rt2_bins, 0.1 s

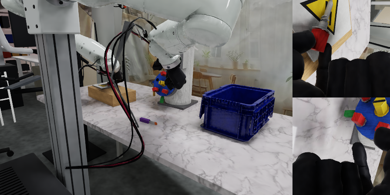R 456 -119 177, 57 78 -27, -21 45 87, 23, tips -14 -141 196, -3 -165 189, -30 -138 94, -13 -136 83, 2 -128 80. L 474 353 89, -24 46 -85, 89 46 0, 16, tips -28 154 183, -18 166 177, -29 139 86, -18 136 76, 1 130 70. Camera -291 -662 371, 70 65 -29, 68 -73 0

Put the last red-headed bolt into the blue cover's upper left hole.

0 127 124 129 108 112 138 183 128 128 128 128 128 128 128 128 128 128 128 128 128 128 128 129 128 128 129 128 127 255 128 128 128 128 128 128 128 128 128 128 128 128 128 128 128
